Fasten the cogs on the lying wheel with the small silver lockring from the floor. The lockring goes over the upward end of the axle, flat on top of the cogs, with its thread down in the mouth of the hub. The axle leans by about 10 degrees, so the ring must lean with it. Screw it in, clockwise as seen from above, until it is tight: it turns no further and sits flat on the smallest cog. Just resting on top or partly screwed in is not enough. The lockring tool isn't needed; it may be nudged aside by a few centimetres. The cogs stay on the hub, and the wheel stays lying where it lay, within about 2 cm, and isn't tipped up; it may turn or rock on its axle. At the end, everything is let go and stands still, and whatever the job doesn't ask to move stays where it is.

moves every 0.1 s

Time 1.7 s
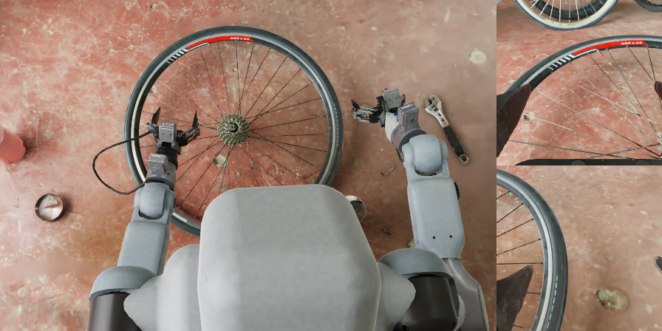C573 R587799397474556579594496533102e608751246 L454800386511526596599501488102e437759227

R508507489496498499460 L492503495498499500479
R517513478493497498460 L484507489495498501479
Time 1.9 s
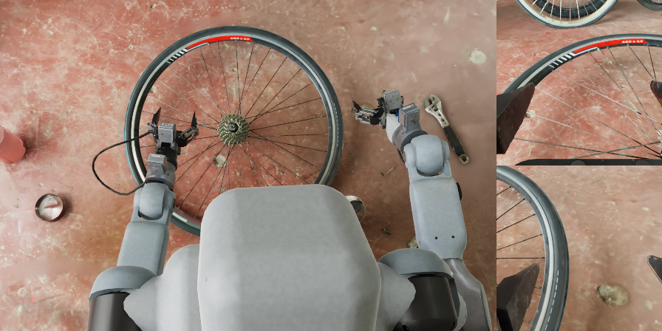C573 R587800395473557577594497535093e609750246 L453801386511527596599501489097e437758227

R524516473492497497469 L479508486494498502485
R515512481494498498488 L485504491496499501500e483493494
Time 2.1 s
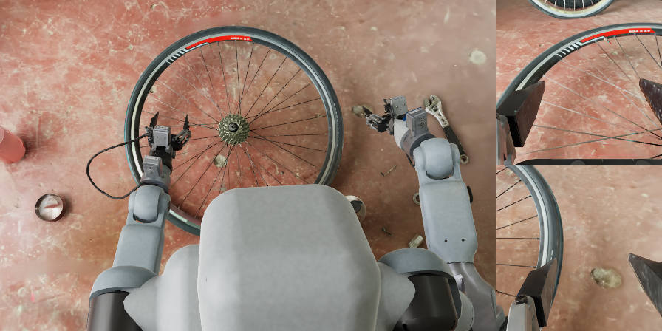C573 R593804390473563573593496537064e614747244 L448803382509532594600501490081e435757224

R515512481494498498500e520484495 L485504491496499501500e482493495
R517514476492497498500e524480494 L484507488495499501500
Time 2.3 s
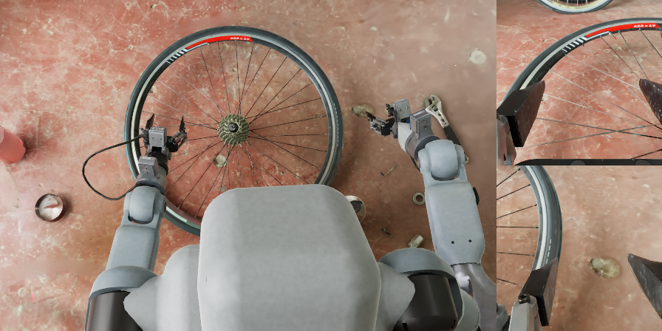C573 R596806386472566570592497539062e617744243 L446804381508535594600501491081e431756223

R523518471491496496500 L482509486494498501500
R514513480494498498500 L486506491496498501500
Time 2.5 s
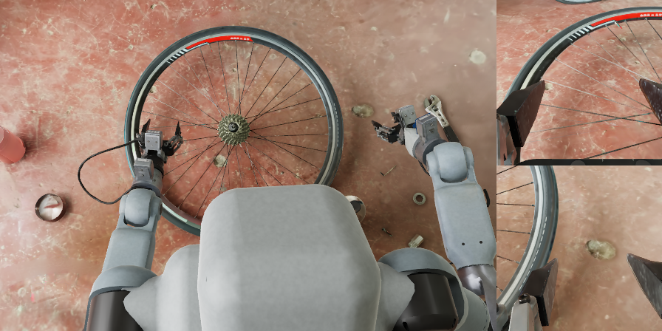C573 R600809381473570565591497542062e621740242 L443806378507538592600502492081e430755222

R516513481494498498500 L486505492496498501500
R518514476493497497500e520479497 L483508489495498501500
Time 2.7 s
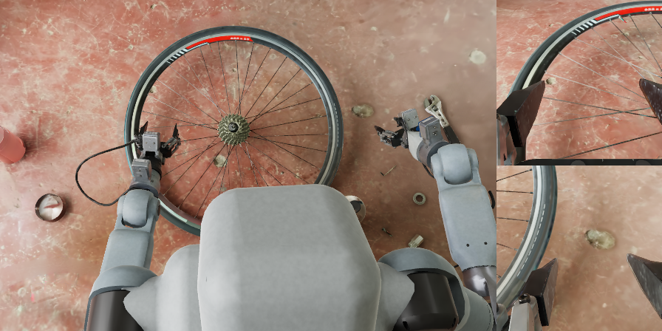C573 R601810379472572563590497543062e623739241 L441807377506540591600501493081e430754221

R524517472491497496500e524475497 L478509488494498501500
R514513480494497497500 L485506492496499501500
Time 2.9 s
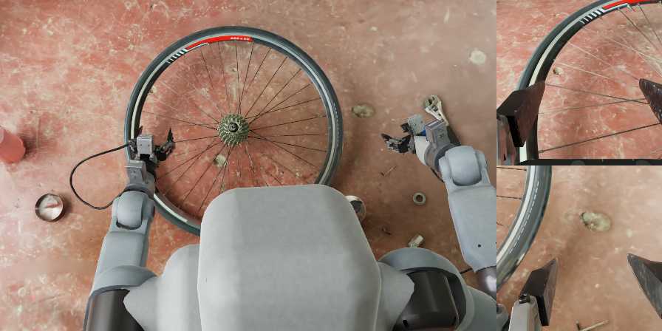C573 R607814373473577558589497545062e628733241 L436809374504545589600502495081e428753219

R514513480494497498500 L485506493496499501500
R517515475492497497500 L483510490495498500500
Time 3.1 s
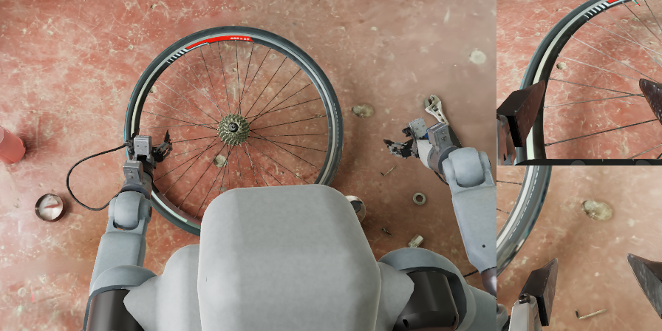C573 R609816369473580554588498547062e630731241 L434810373503547588600502495081e427753219

R523518471491497496500 L479511489494498500500
R514513480494497497500e515481502 L486507492496499501500
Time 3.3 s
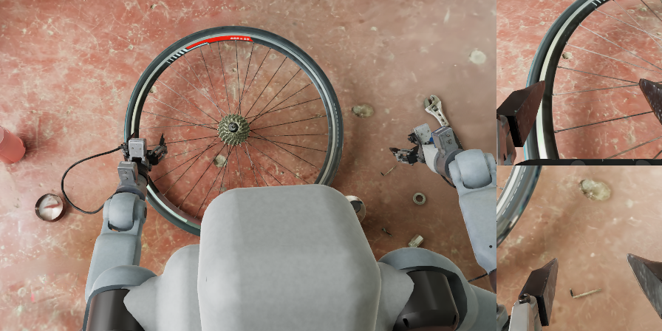C573 R613818365474583550587498549062e632728240 L431812371503550586600501496081e426752218

R515513480494497497500e515479503 L485507494496499501500
R518515475493496496500 L483512492495498500500
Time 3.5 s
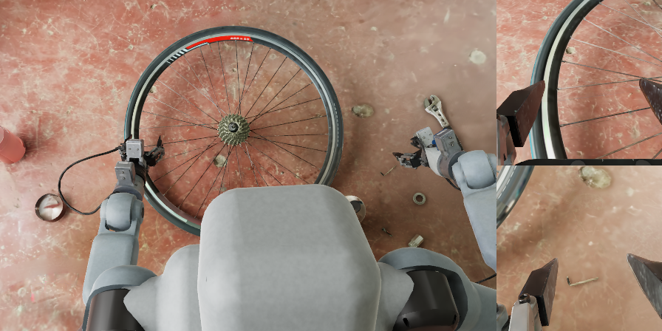C573 R616821361475586545586498551062e636723241 L428814369501553585600502497081e425752218

R522519471492497496500 L478514492494498501500
R515513480494498497500 L486511493496499501500
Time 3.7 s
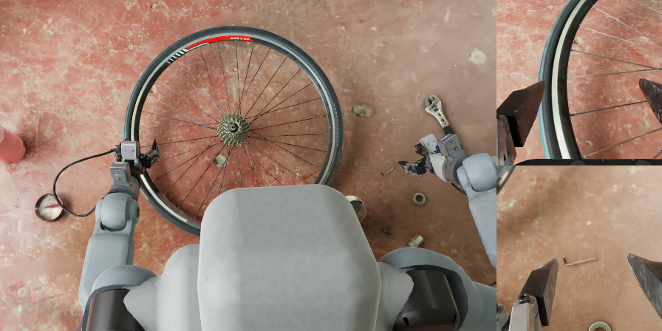C573 R620824356476588540585498553062e638721242 L424817368500556583600502498081e424751218

R515513480494497497500e510485505 L486511496496498500500
R517516476493496496500e511483507 L485515497494498500500
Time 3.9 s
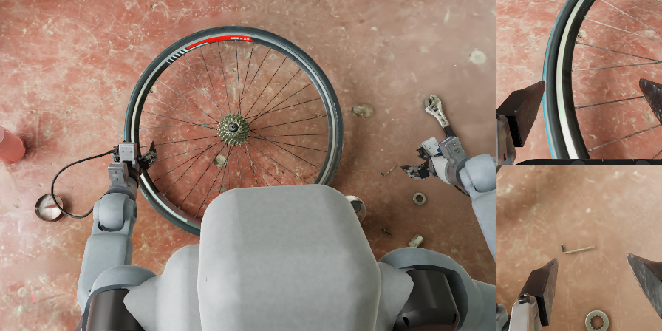C573 R623826352478590537583498555062e639718243 L422819367499559581600502499081e423751219

R522519471492496496500 L480517498494498500500
R514514480494498498500 L486509501497499500500
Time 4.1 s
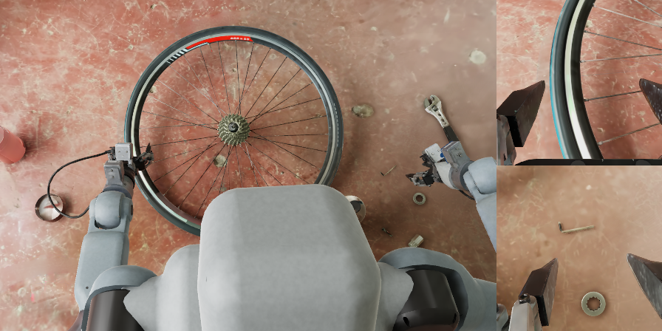C573 R627830347479592532582499557062e641716244 L419822366499562578600502500081e423751220

R515515481494498496500 L488513502496498501500
R517518478493497495500 L489517505495498500500
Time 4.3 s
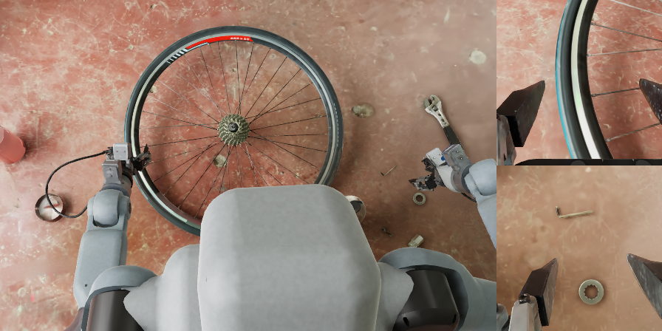C573 R630833344481594527581499559062e641715245 L417825367497564576600502502081e422752222

R520521474492496495500 L488520507494498500500e493503519
R514514483495498497500e504493508 L492514505496499500500e492500514
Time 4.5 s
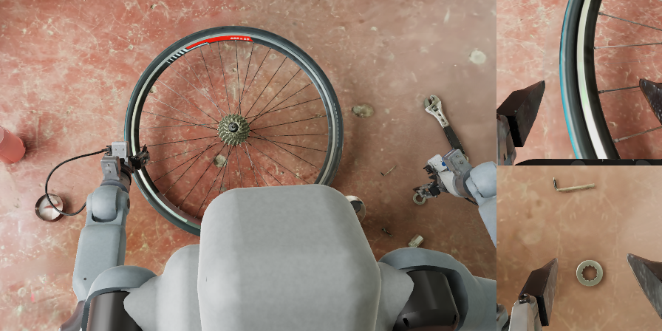C573 R633836340483596523580500560062e641715245 L415828367497567574600501503081e421752225

R512517487495498497500e502499511 L493514509496499500500
R512523487494496496500 L495517511495498500500
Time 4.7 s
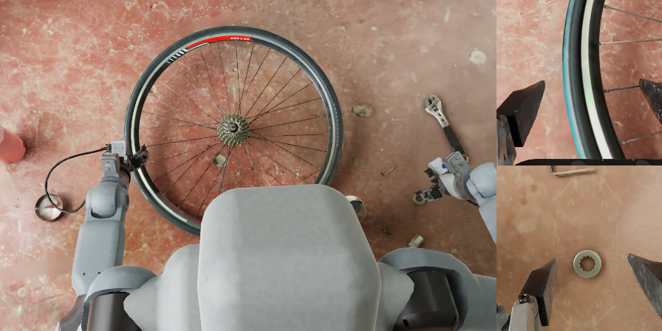C573 R636840337486597519578500562062e642714248 L414832369496570572600502504081e420753228

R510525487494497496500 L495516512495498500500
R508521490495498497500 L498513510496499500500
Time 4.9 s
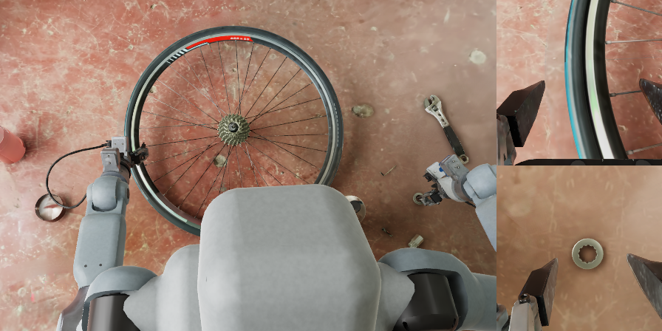C573 R638845334488598514577500564062e641716250 L413834371495572569600502505081e421754232

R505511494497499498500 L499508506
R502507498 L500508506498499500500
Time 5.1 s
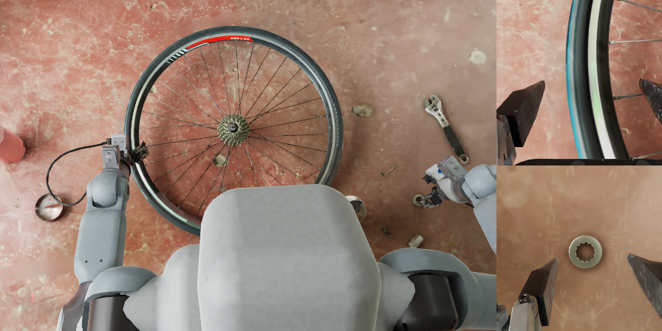C573 R639847333489599513577500564062e640718251 L412836372495573568600502505081e421754235

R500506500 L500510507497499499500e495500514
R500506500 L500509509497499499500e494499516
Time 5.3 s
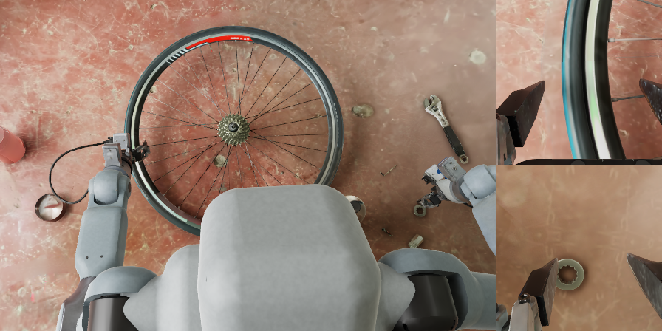C573 R638848333489599513577500564062e640718251 L413838374495574567600501506081e420754237

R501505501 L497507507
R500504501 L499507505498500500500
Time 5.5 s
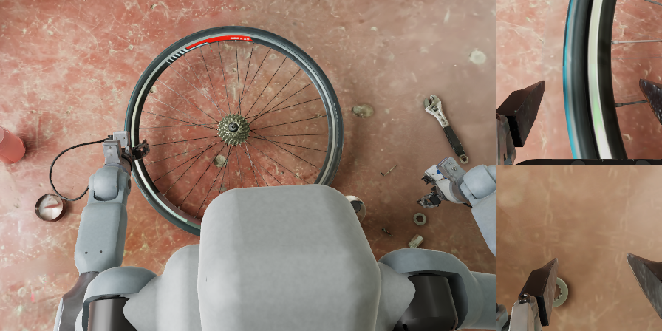C573 R639849333489599513577500564062e640719251 L412839375495575566600501506081e419754239

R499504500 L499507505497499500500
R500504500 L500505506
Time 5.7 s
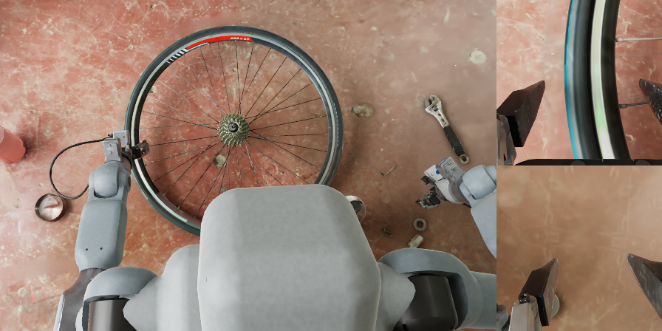C573 R639850333489599513577500564062e639720252 L412841376495576564600501507081e419754241

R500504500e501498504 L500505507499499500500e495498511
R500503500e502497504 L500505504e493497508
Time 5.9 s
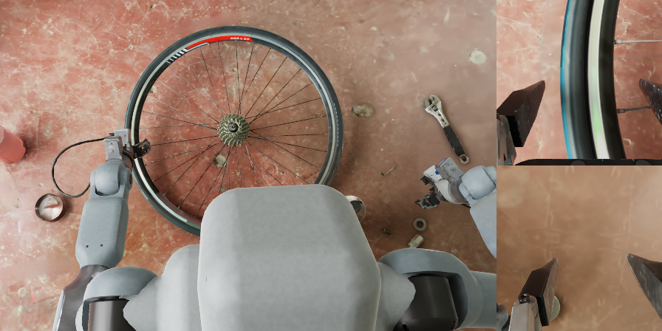C573 R638851333489599513577500564062e639720252 L412842377495577564600501508081e419754243

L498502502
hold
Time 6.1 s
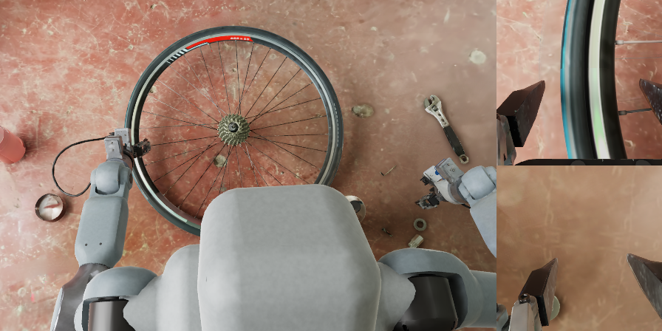C573 R638851333489599513577500564062e639719253 L412842377495577564600501507081e418754244

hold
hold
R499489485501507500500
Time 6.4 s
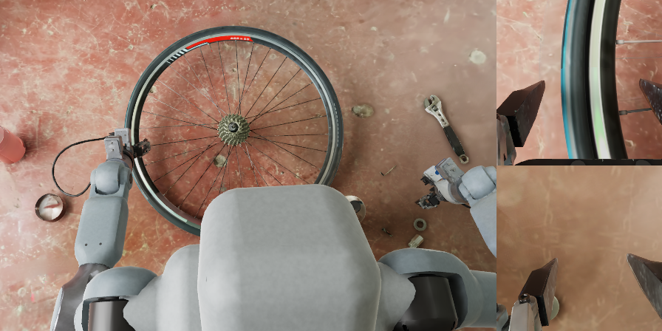C573 R639851333489599513577500564062e640719253 L412842377495577564600501507081e418754244

R497480469500513500500
R496479459499513500500
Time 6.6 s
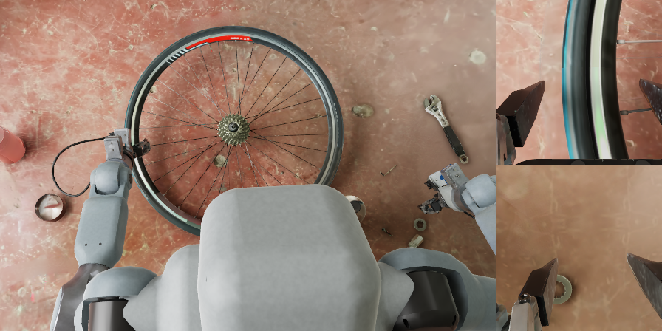C573 R639847328491598515583500556062e642714247 L412842377494577564600501507081e418754244

R493482464499512501500
R495487470499509500500
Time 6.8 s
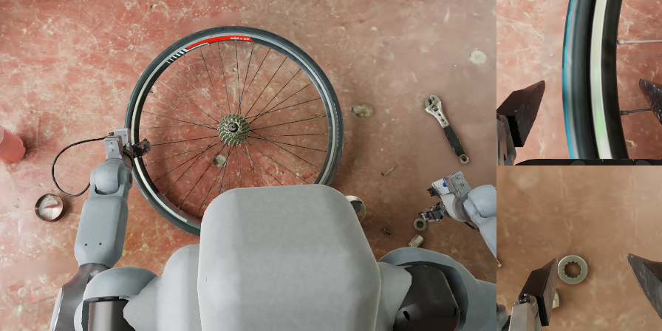C573 R638842320492598515588500547062e644708240 L412842377494577564600501507081e418754244

R497500478500508500500e504485491
R497510483500508500500e501494497
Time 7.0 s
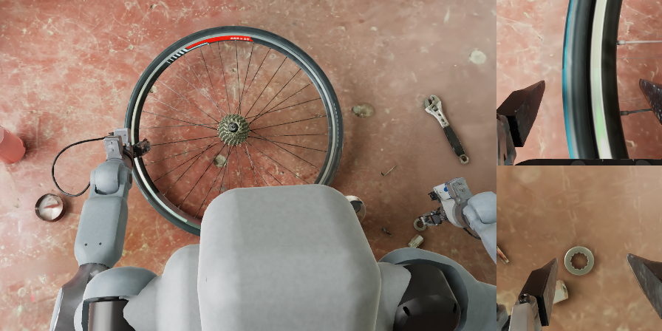C573 R638843317493598517591500541062e644706238 L412842377494577564600501507081e418754244

R499514484499506500500
R497512487499505501500
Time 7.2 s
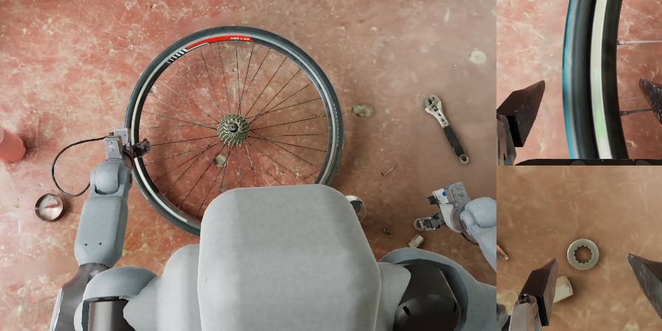C573 R638845315493598517592500538062e644706238 L412842377494577564600501507081e418754244

R499509490499505500500
R499508494499503500500e501499504
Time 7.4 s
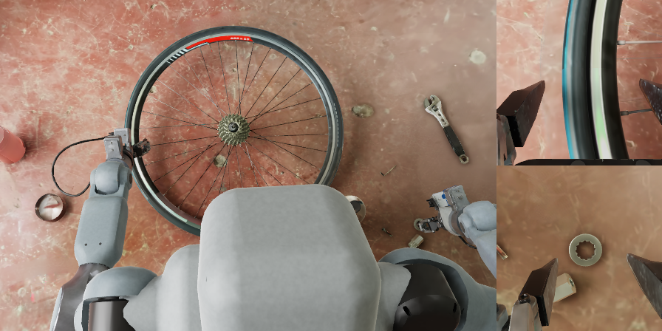C573 R637847312494598516594500534062e643707237 L412842377494577564600501507081e418754244

R499508497e503497509
R501508499
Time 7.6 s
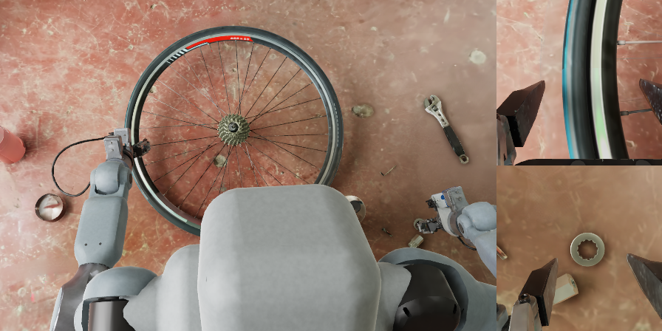C573 R637848312494599516594500534062e644707239 L412842377494577564600501507081e418754244

R500508499
R500508500
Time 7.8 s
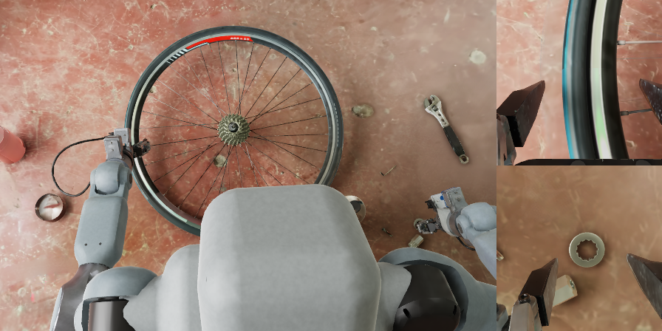C573 R638849312494599516594500534062e643708239 L412842377494577564600501507081e418754244

R499505500
R499502500e502497504
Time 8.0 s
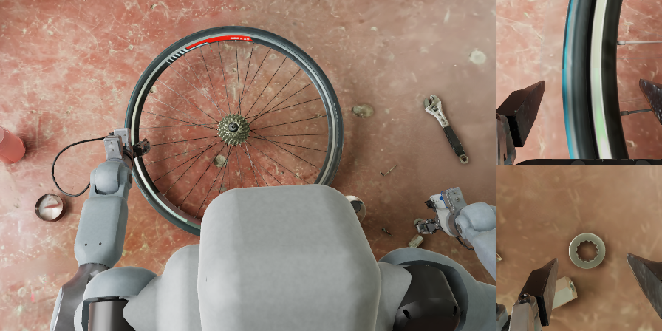C573 R637851312494599516594501534062e643708239 L412842377494577564600501507081e418754244

Re503496504
hold
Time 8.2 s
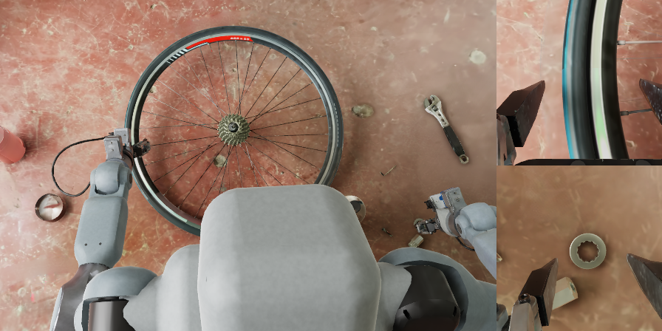C573 R637851312494599516594500534062e644708240 L412842377494577564600501507081e418754244

hold
hold
hold
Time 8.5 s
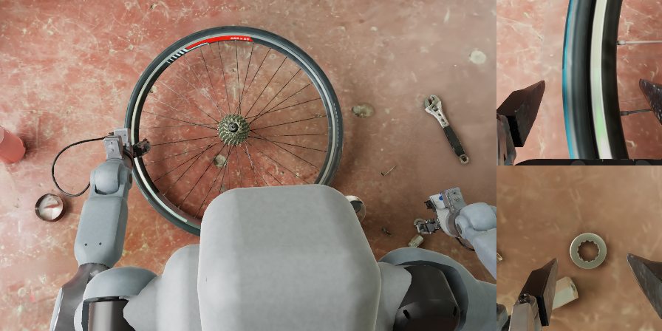C573 R637851312494599516594501534062e644708240 L412842377494577564600501507081e418754244

R499504499500500500487 L500500500499500500460
R499508499500500500487 L500500500499500500460
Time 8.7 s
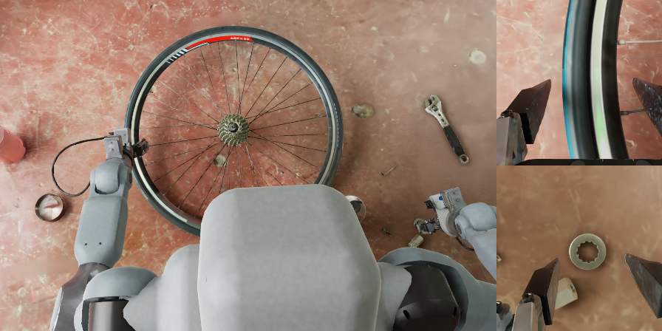C573 R637852312494599516594500534055e643709240 L412842377494577563600501507061e418754244

R498510499500500500491 L500499501500500500460
R499509500 L501500500500500500479
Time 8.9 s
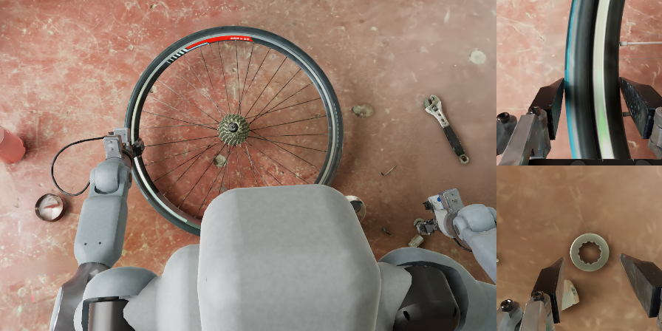C573 R637853312494599516594500534050e643710240 L411842377494577563600502508048e418754244

R499507500e501501507 L502500500500501500483e492496501
R499507499e502500508 L502500500500501500483e491495502
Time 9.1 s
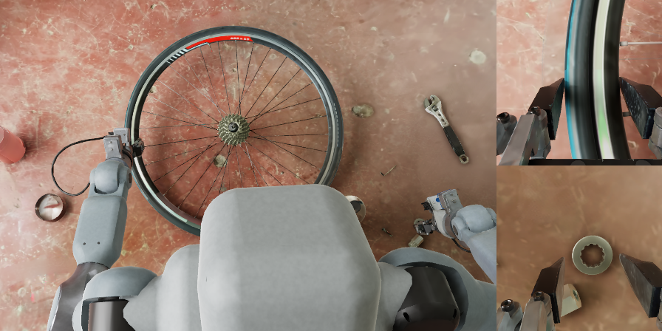C573 R637855312494598516594501534050e642711241 L411842377494577563600502507049e417753244

R501507499 L502500500500501500483
R500507499 L502501499
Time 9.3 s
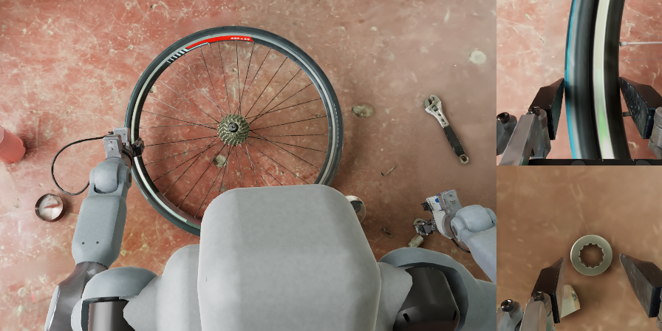C573 R637856312494599516594500534050e642711242 L411842377494577563600502507049e416753244

R500505500 L502501499
R499502500 L502501499
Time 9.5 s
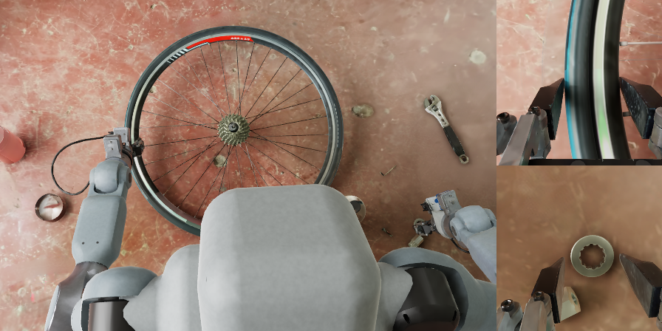C573 R637857312494599516594500534050e642712242 L411842377494577563600502507049e416753244

L502501499
L501501499
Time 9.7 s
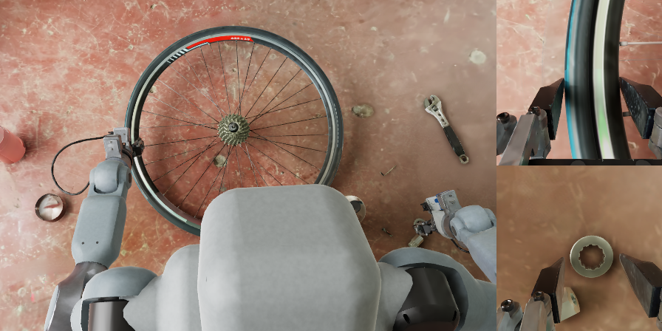C573 R637857312494599516594500534050e642712242 L411842377494577564600502507049e416753244

hold
hold
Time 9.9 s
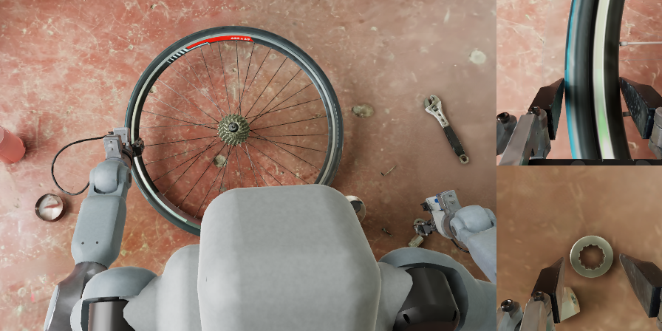C573 R637857312494599516594500534050e642712242 L411842377494577564600502507049e416753244

hold
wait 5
R500500500500500500476
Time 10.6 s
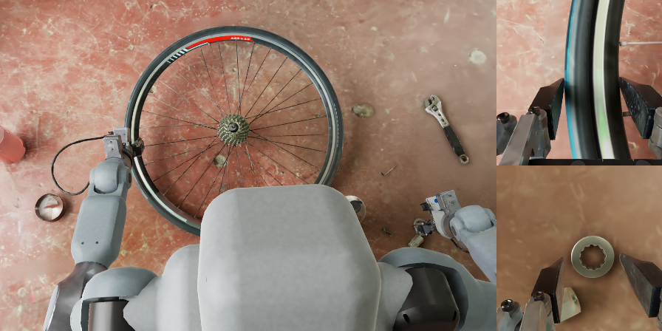C573 R637857312494599516594500534050e642712242 L411842377494577564600502507049e416753244

R500500500500500500476
R500500500500500500483
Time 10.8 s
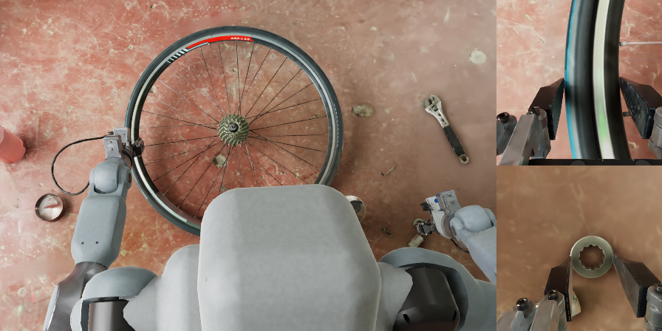C573 R637857312494599516594500534037e642712242 L411842377494577564600502507049e416753244

R500500500500500500490
R500500500500500500490
R500500500500500500490
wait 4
R500494500
